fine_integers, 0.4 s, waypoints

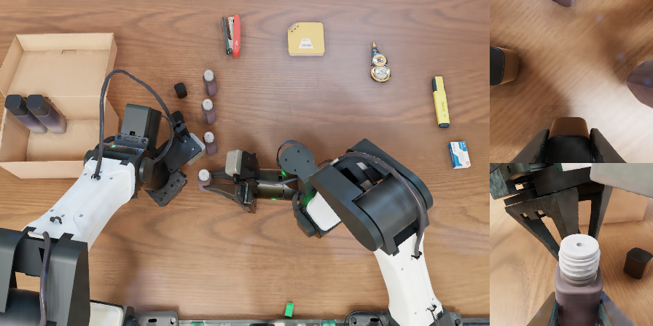R 275 98 49, 10 98 -15, 99 -11 -2, 23. L 285 172 36, 20 -22 -95, -72 -70 1, 26. Camera 22 30 886, 33 0 -95, 0 -100 0
27512,9797,4935,-14165,-12446,-11870,2305,28488,17175,3593,27471,-11612,4178,2623

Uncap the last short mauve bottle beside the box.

28547,9711,4649,-14146,-12486,-12079,0,28384,17357,3430,27508,-11575,4207,0
